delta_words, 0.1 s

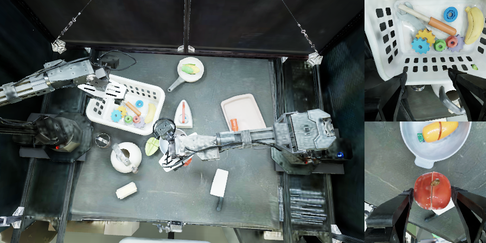R 8 828 92, 2 100 0, 78 -2 62, 51. L -257 790 291, -1 100 0, 97 1 -24, 60. Camera 962, 0 97 26, 100 0 0

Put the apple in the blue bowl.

R left 14 up 5 away 17 ccw 3 tipleft 2 close 7 L right 0 tipaway 0 open 1
